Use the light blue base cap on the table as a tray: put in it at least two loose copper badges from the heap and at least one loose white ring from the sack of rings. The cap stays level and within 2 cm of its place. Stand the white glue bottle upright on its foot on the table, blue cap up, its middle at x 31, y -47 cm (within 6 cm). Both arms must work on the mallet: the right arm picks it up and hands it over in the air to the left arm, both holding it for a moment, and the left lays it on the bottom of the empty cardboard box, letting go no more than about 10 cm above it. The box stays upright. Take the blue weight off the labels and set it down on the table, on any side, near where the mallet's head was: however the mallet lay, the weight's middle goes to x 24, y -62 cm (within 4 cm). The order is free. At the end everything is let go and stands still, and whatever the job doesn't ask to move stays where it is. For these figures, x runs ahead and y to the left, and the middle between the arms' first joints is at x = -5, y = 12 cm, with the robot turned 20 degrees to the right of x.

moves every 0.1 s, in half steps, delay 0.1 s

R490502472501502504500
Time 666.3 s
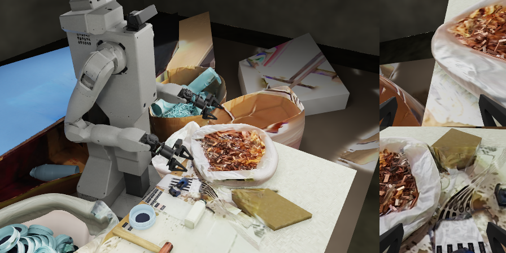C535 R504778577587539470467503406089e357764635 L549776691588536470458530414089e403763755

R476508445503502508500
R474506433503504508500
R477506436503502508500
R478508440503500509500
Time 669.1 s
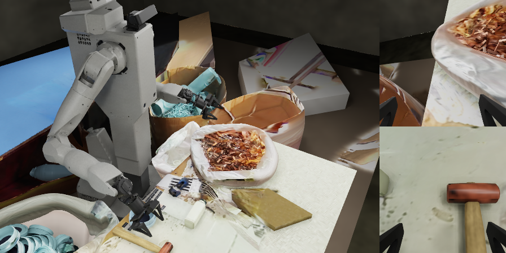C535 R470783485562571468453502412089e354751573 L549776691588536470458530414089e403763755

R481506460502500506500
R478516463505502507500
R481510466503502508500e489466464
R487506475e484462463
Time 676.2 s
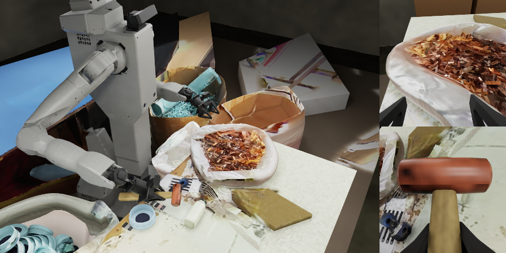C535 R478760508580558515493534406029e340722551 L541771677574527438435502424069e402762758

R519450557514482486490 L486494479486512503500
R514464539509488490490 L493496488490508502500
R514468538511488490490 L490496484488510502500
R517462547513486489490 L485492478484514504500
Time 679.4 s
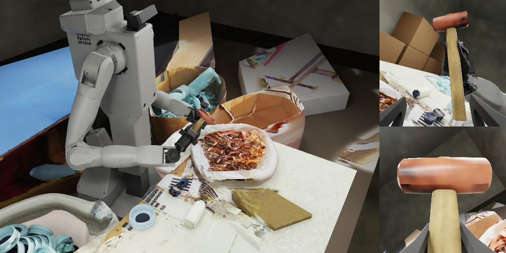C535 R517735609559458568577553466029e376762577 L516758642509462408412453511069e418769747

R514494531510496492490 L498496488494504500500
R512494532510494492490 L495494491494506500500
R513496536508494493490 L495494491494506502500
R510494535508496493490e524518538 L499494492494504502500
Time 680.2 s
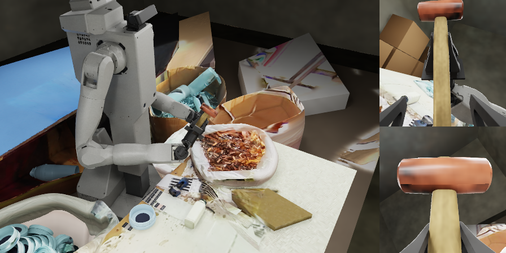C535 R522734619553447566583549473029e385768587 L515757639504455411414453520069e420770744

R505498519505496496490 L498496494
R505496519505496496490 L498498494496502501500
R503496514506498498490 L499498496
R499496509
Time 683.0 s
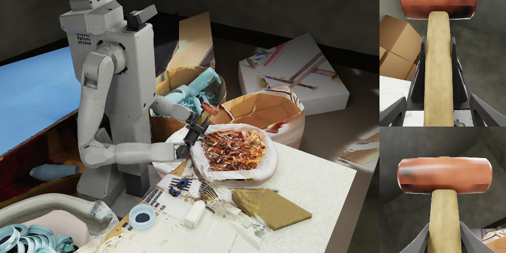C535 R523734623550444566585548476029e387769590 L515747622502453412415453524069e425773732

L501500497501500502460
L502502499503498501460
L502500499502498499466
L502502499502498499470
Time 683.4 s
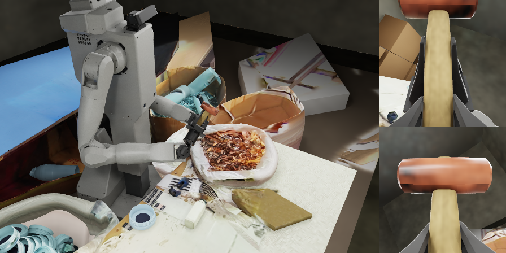C535 R523734623550444566585548476029e387769590 L515747621502453412415453524031e425773732

L502502499502498499470
L502502499502498499470
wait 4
R503500501500500500532
R503500501500500500532
R500500500498500501527
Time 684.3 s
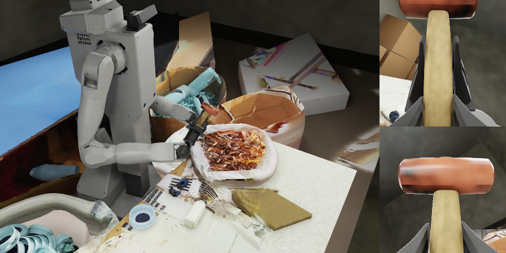C535 R523734623550443565585548477042e387769590 L516748621503455411414453521031e425773732

R501504497498500501508 L493488505494504500490
R501506497 L495488504494504500490
R502506499 L499490503
R502504499 L498492501
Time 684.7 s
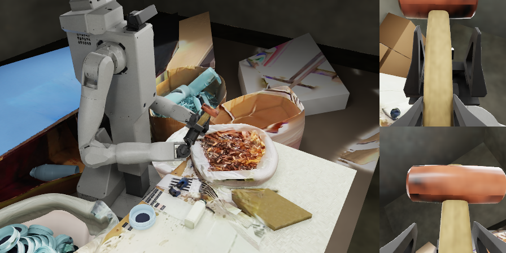C535 R523733623549442565585547477059e387769590 L515749621503454411415452522031e424773732

R490516484 L500502530
R478528468 L500508559
R473538461 L501514572
R471546466495500504471 L503526573508496504490
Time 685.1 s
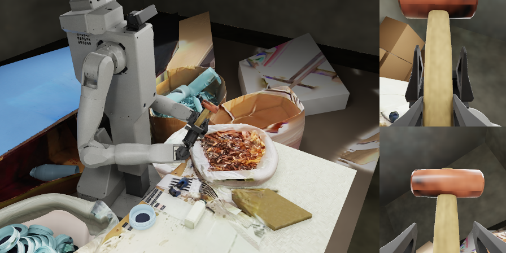C535 R521735620548442566586546477059e386768589 L516747628502452412415453523031e423772735

R468546476491498503471 L504526571510494505490
R465542479490498502484 L507520572508492505490
R469542484486498503500 L516524569513488506490
R470542494482498502500 L524524566516484509490
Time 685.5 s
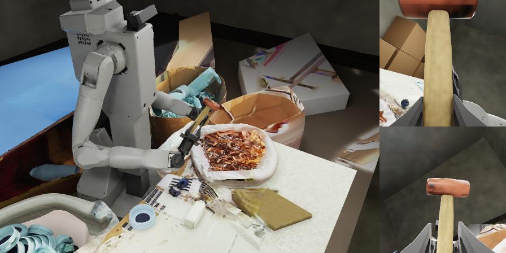C535 R515742615548446569586546475029e380766584 L518752642509458410415449516031e419770744

R471538498482496502500 L526522565518482508490
R475534507480496503500 L525522563519482510490
R478532516477496502500 L525524563519482510490
R480526520479494501500 L522520556516484509490
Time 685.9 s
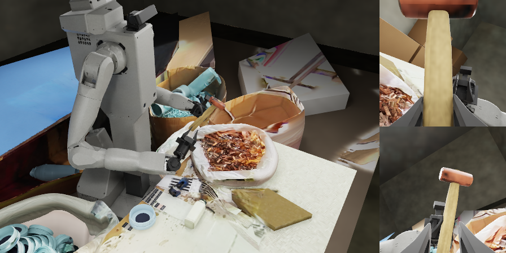C535 R510750615548457577585543471029e376763579 L525756655523471407418443497031e413767751

R480522522479494501500 L522520556516484509490
R482524519477496502500e486488484 L528520558518482508490
R481522518480496503500e485490488 L527518556516482509490
R480522520482496502500 L525520557518482508490
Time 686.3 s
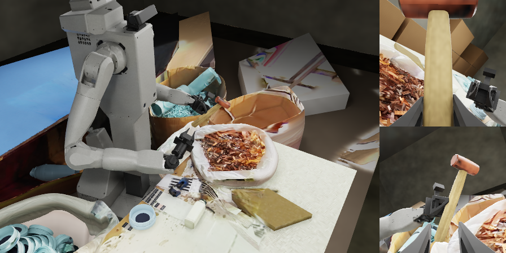C535 R507755619545470584586539468029e374760575 L531760667537484409423440479031e409765755

R480524522479496501500 L526520559518482508490
R482522519479494501500 L524518555515484507490
R482522519480494503500 L527518556518484508490
R480524522477496502500 L528520558519482510490
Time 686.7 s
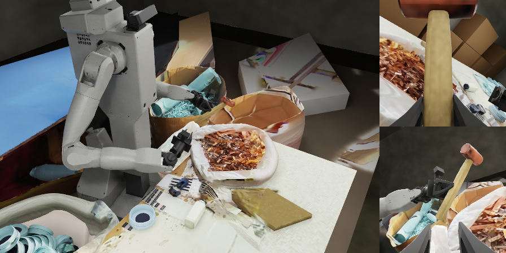C535 R503759623543483589587535465029e372758572 L537764679550498413431438462031e406763757

R480522520479496501500 L526516554517482506490
R480522520480494503500 L526516554517482506490
R480526520478494504500 L528518558518482508490
R482522519479494501500 L527516556515484507490
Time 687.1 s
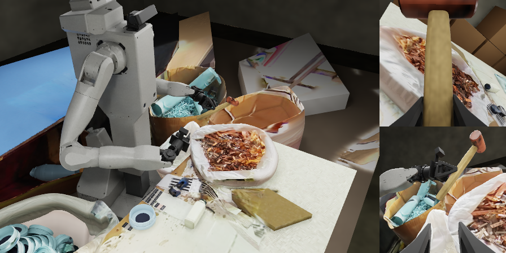C535 R500764627541497591587531462029e370756568 L543768690560512421441440446031e405762759

R482520519479496501500 L529516556517484506490
R482524519477496502500 L530518559518482508490
R482520519482494502500 L529516557517482506490
R482520519482494502500 L531514557517482506490
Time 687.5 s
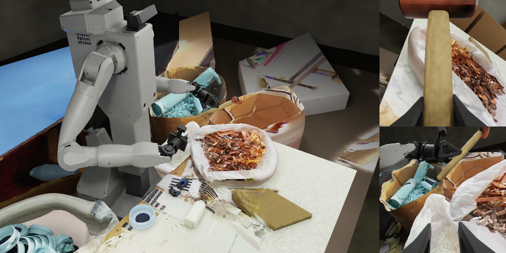C535 R497769631538512592588527460029e369753565 L549772703569526432453445431031e405762759

R482524519477496502500 L533514556518482508490
R483518517479496501500 L532510554517482505490
R483518517479494501500 L533510556517482505490
R483522519477494500500 L535516560518480508490
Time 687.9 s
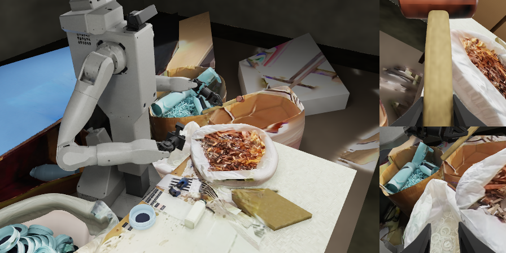C535 R493774635535525590589522460029e368751562 L555775714575538445465452420031e407763758

R483518519481496501500 L534514558517482506490
R485516516481496501500 L534512558517482505490e525500516
R483522519477494502500 L535516562518480508490e529500521
R483520519479494501500 L533516560518482508490
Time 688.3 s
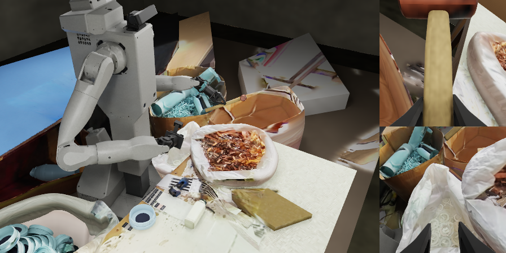C535 R490779639532539586590517459029e369750560 L561779725578548461480460411031e410764757

R487516516481496501500 L537510561519482506490
R485520516479496501500 L538512563519482506490
R483520519479496501500 L535514560517482506490e535498521
R485518518481496501500 L536518564517482506490e536496529
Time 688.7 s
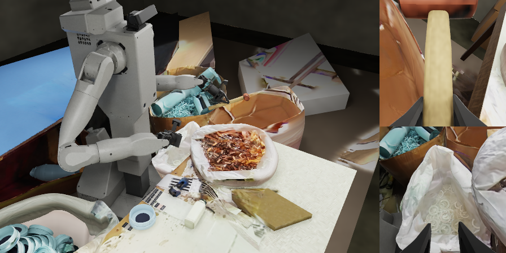C535 R487784642528552581591513460029e371750559 L567783737579557478495470405031e416765758

R487518517481494501500 L537522565520484508490
R487520517479494501500 L540524569522482507490
R491522516479496501500 L536530564517482506490
R492524518481496501500 L533536560515482507490e540494524
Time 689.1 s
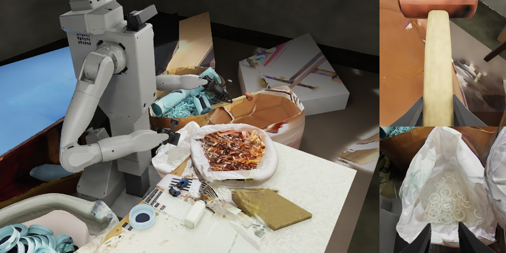C535 R483789646524564573592509462029e373750558 L573789749577564494508482402031e423766761

R492526520483496500500 L531540561516484509490e541492532
R496530523483494500500 L531544561516488509490
R496536525483494500500 L533544560515486507490
R500538523483496500500 L529550551513486506490
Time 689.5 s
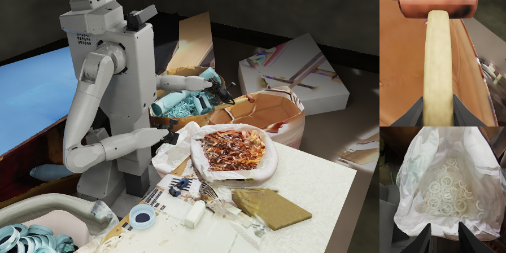C535 R481795650521573565593504464029e376752559 L578798759572569507518491402031e430765763

R500546523484496502500 L525556544510490505490e535492519
R503548525484494504500 L520558544509492507490e533490526
R504548524486494503500 L518556551509492507490
R510548522487496500500e521526533 L521554552508490505490
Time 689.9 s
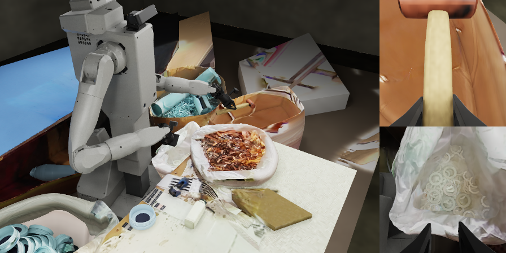C535 R480805655518581556595502468029e382755563 L581811765567573514524496403031e436765764

R508550523488496502500e517526536 L520560537506494504490
R504552528491496503500 L515564531506496504490
R500552530492496503500 L514564531504496505490
R510550522492496503500 L512564534504494505490
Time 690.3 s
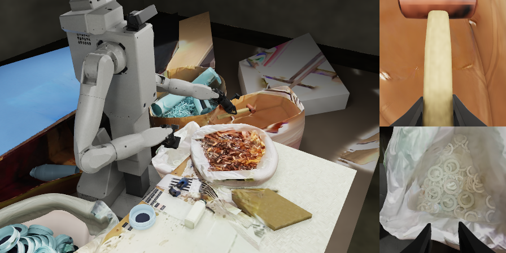C535 R480815660514585550596501471029e386760568 L583825770563575517528498404031e441765763

R513550519492496503500 L514562533504496505490
R518550519492496501500 L513562529504498505490e536496500
R513552523494496502500e515522541 L513562529503498503490
R509552524494496502500e512522545 L515562535503496503490
